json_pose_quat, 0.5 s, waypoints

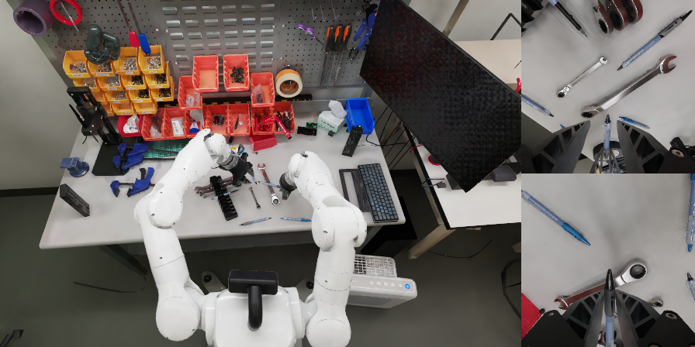R 532 -77 103, 25 20 -95, -95 21 -21, 11. L 551 49 129, 8 -48 -87, 96 -20 20, 27. Camera -103 -26 1216, 53 3 -85, 6 -100 0
{"right": {"position": [0.532, -0.077, 0.103], "rotation": [0.164, -0.627, 0.762, -0.001], "gripper": 0.011}, "left": {"position": [0.551, 0.049, 0.129], "rotation": [0.221, 0.765, 0.593, -0.118], "gripper": 0.027}}

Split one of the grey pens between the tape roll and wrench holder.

{"right": {"position": [0.534, -0.070, 0.105], "rotation": [0.166, -0.628, 0.760, -0.002], "gripper": 0.000}, "left": {"position": [0.554, 0.040, 0.127], "rotation": [0.223, 0.765, 0.593, -0.118], "gripper": 0.028}}
